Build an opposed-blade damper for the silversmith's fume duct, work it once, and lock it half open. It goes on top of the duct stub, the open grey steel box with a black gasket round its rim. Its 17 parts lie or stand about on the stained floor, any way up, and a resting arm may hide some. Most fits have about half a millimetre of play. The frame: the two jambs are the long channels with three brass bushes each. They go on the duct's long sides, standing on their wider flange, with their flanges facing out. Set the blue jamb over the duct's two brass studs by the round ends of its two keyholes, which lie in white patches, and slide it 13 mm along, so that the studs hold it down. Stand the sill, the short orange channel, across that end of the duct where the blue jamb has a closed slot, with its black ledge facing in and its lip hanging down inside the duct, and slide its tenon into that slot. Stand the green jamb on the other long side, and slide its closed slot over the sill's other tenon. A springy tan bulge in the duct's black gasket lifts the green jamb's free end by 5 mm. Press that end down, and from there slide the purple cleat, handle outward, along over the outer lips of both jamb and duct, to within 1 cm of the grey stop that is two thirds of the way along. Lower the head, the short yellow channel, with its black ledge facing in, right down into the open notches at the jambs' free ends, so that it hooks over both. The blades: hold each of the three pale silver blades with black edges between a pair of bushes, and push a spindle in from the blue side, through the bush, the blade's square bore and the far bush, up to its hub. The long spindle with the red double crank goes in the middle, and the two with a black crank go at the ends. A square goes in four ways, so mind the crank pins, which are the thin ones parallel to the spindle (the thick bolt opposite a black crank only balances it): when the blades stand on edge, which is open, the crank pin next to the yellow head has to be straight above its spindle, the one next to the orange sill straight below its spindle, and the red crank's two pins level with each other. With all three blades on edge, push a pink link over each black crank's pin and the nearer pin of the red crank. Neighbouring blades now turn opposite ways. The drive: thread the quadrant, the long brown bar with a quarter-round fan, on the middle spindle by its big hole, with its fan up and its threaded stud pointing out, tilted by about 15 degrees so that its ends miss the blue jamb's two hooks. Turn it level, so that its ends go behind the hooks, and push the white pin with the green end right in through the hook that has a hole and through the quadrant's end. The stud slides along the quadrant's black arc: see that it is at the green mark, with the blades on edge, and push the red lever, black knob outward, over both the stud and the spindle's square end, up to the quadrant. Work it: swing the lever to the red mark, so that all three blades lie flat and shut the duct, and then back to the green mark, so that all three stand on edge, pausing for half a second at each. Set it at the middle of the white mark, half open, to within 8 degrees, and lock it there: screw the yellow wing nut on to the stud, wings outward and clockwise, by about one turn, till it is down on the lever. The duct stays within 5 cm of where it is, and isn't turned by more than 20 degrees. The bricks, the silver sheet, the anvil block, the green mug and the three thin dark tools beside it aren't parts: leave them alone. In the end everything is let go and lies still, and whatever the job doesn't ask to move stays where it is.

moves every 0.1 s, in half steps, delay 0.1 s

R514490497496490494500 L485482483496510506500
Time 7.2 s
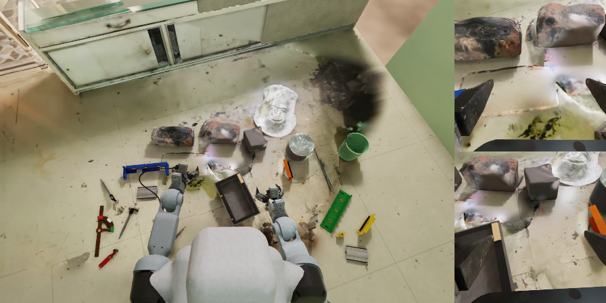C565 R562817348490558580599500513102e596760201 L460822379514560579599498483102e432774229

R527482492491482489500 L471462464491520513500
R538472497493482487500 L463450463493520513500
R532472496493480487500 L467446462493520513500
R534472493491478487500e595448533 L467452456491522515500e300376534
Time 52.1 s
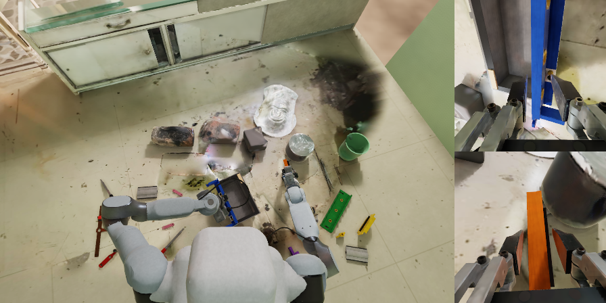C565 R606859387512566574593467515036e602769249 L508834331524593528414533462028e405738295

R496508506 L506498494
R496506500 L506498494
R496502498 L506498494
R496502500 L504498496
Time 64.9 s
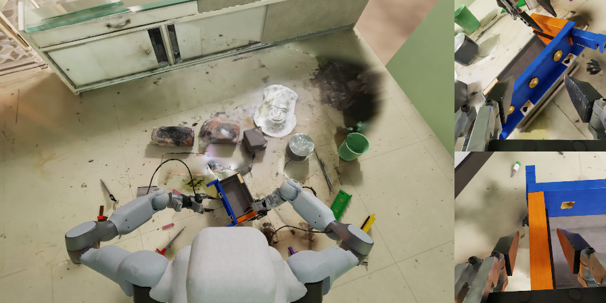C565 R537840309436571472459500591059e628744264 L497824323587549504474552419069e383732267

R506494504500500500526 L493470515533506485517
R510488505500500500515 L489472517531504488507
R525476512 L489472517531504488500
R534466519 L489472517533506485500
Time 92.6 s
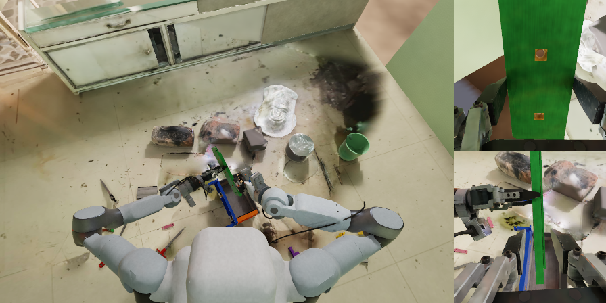C565 R520772344461574554585506553031e638712278 L509790364584509554468588535070e387727282

hold
hold
hold
R487520515
R476540530498500502500
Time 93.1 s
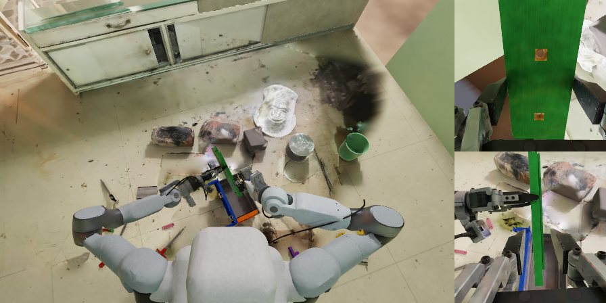C565 R519772345461574555585506553031e637712281 L509790364584509554468588535070e387727282

R477552534
R482544531498500502500
R486534525e486496525
R490530521e488490527
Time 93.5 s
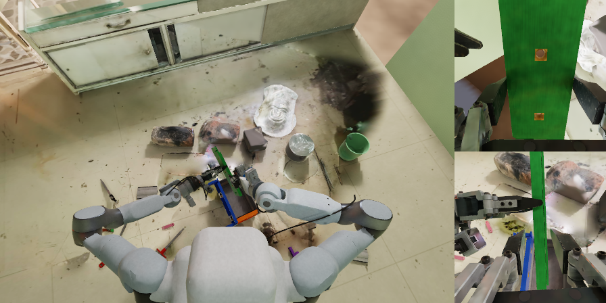C565 R515781351459574554584508553031e633715286 L509790364584509554468588535070e387727282

R491524517
R491520513
R493514511
R493512509
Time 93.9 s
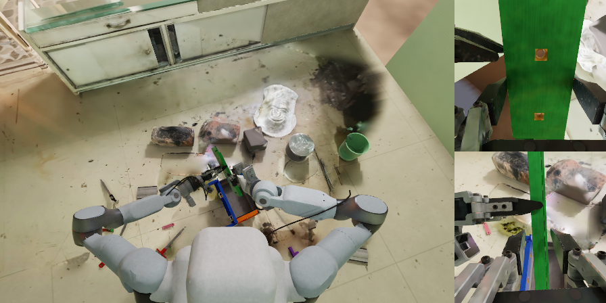C565 R513784354460574554585508553031e631715289 L509790364584509554468588535070e387727282

R493512509e493490515
R492514507e493488515
R495512508
R496510506
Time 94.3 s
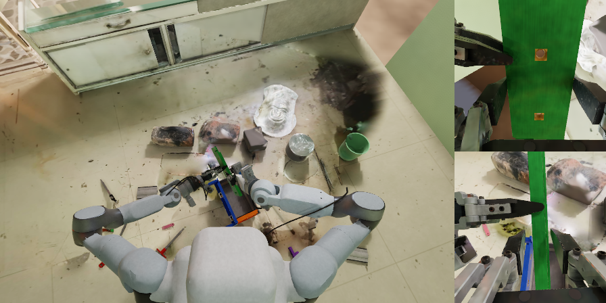C565 R512787355460574554585508553031e630714291 L509790364584509554468588535070e387727282

R498504504
hold
hold
hold
R498500500498498500468
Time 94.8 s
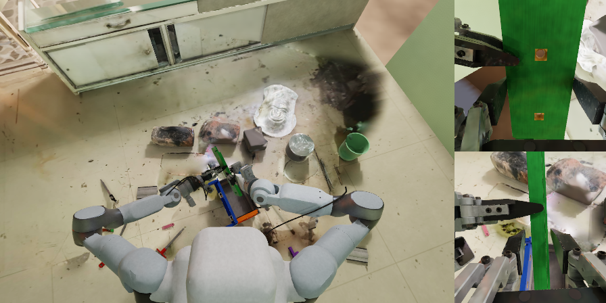C565 R512787356460574554585508553031e629714292 L509790364584509554468588535070e387727282

R498500500498498500468
R500498502500500500479
R498498500500500500485
R498498500500500500485
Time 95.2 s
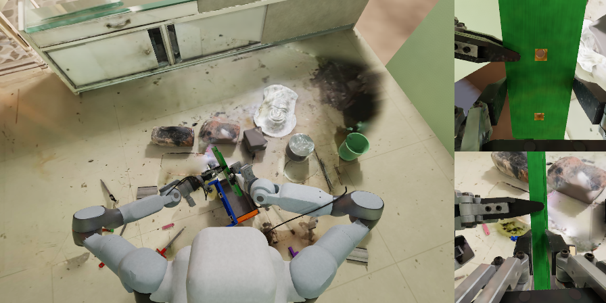C565 R512788356459575553584508553015e629714292 L509790364583509554468588535070e387727282

R498498500500500500485
hold
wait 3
L500500500500500500516
L500500500500500500516
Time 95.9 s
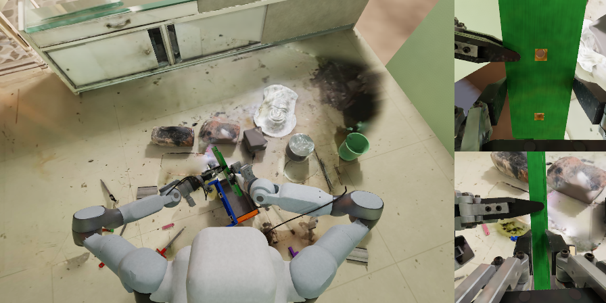C565 R512788356460575553584508553015e629714292 L509790364583509554468588535071e387727282

L500500500500500500515
L498506500498500500505
L492506495
L483504489
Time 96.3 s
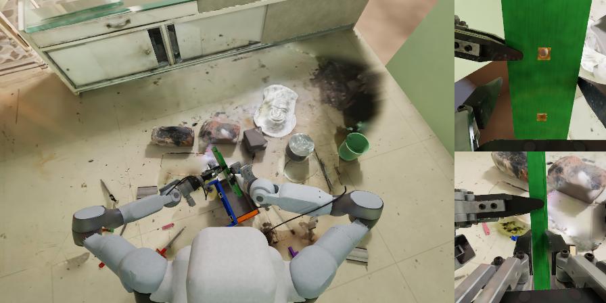C565 R511788356459575553584508553015e629714292 L509789364584508554468588535085e387726281

L468502480
L464502475
L466502475
L474502478
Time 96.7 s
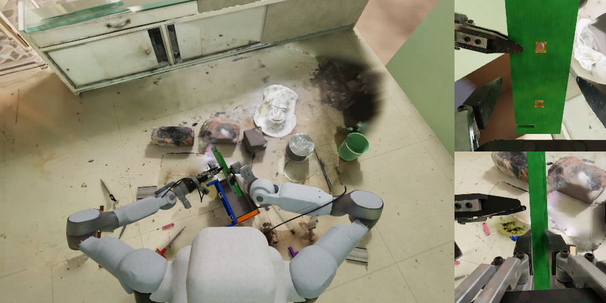C565 R511788356459575553584508553015e629714292 L503789361583508554468588535085e384724278

L479502482
L483502483
L485504485
L487504487
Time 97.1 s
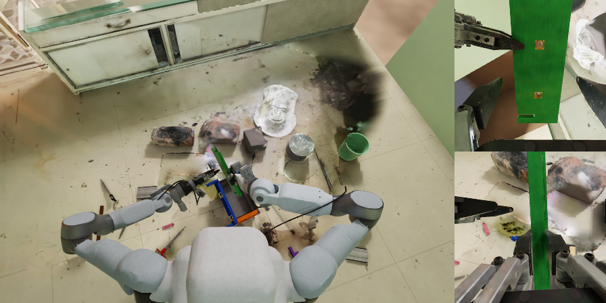C565 R511788356459575553584508553015e629714292 L500788358584508554468588535085e382722275

L487504489
L485502489
L489502489
L493504492
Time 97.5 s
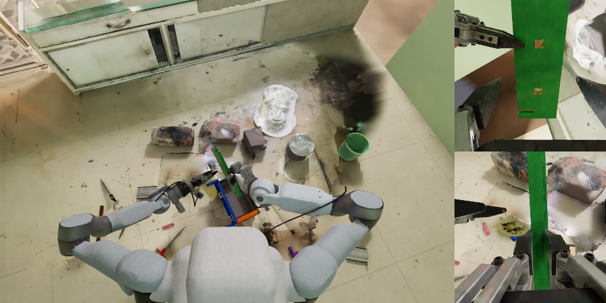C565 R511788356459575553584508553015e629714292 L497788357583509554468588535085e381721274

L498504494
L498504496
L498504496
L498504496
L498504498
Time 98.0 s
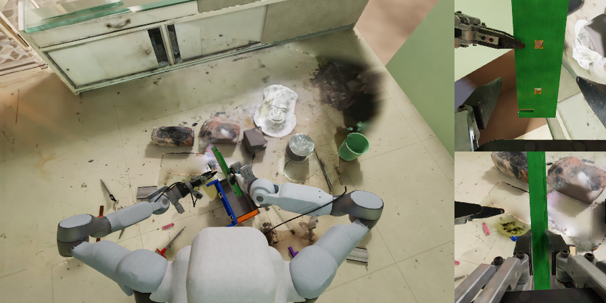C565 R511788356459575553584508553015e629714292 L497788356584509554468588535085e380721273

hold
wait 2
R522518496494502494490 L491526489488510505500
R541538491487504491490 L484550477477518508500
R555550490483506487490 L473558482475520510500
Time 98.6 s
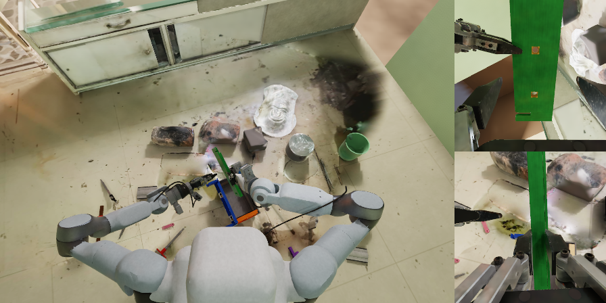C565 R515790355462578550585508552015e629714292 L496794352587516547468590529085e380720274

R555552488481506485490 L473556482475520510500
R555550488483506485490e501478508 L475558484475520510500
R557550490483506485490e499474512 L479556482475522508500
R559552487483506483490 L479554484477520508500
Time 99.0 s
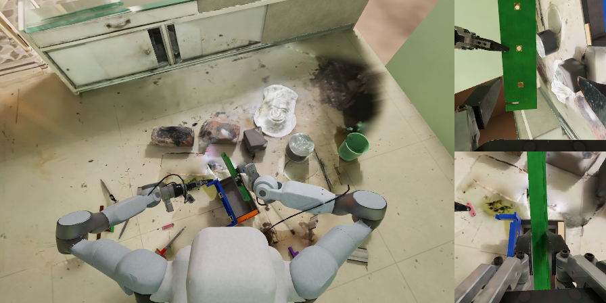C565 R525800352471586541588507548015e630711292 L492805346592528528466593516085e381719277

R557552488483506483490 L477552488479518510500
R553552486483506485490 L483546487481516510500
R551552486483506485490e491478519 L485540489483514507500
R551554486483506485490e488474523 L487534489484514505500
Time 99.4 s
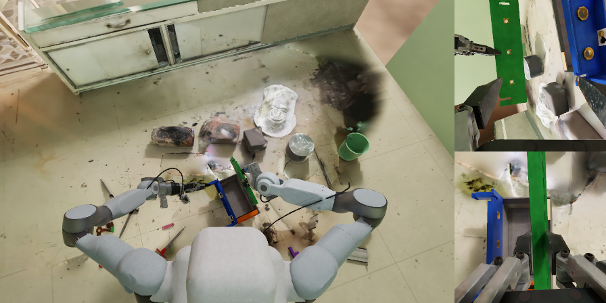C565 R535809350482593531590503543015e630709293 L488815342592537511462592507085e384720282

R549556490485504487490 L487532493484512505500
R541558491487504489490 L488528497488510505500
R533560487489504491490 L490526495490508505500
R521558486492502495490e480492526 L492524495490508505500e521496535
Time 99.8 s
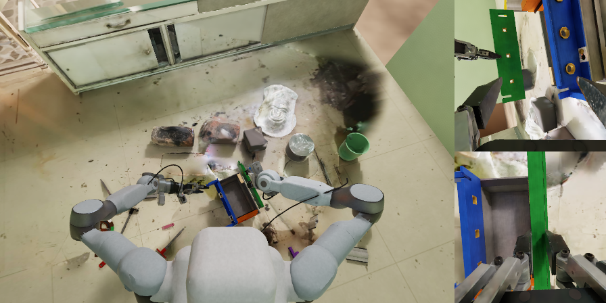C565 R543819349489596525592500540015e627707297 L485821340592540500460592501085e388721287

R515556489494500496490e478488528 L494520496492508503500e523492538
R512548495 L494516498492506503500
R510544497 L494516496492506505500
R506540494 L496512498494506502500
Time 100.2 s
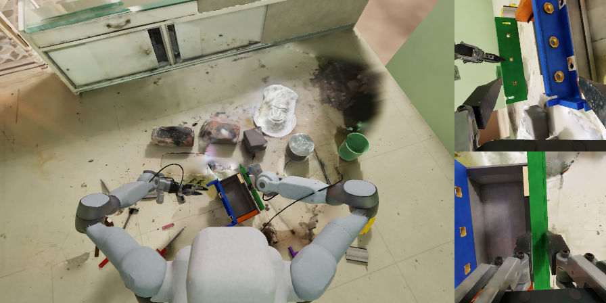C565 R544827349490597523592500540015e624707300 L483825338590542493458591497085e391721292

R503538492e481498519 L498510500496504502500
R503526492e482488521 L498508500e516486529
R506520494 Le516482529
R506520498
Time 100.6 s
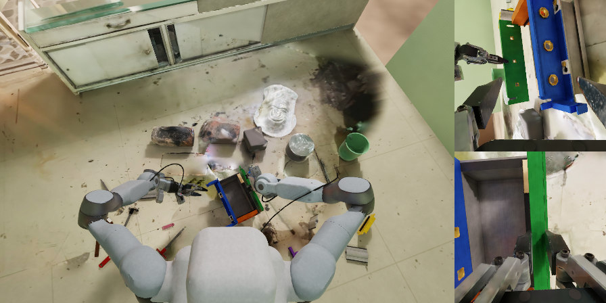C565 R544832348490597523592500540015e622707303 L483826337590543491457590496085e393720295

R504520496
R505520492 L504498504
R505520492e487494515 L506498504e514490521
R503518492e485490517 L504498504e516486523
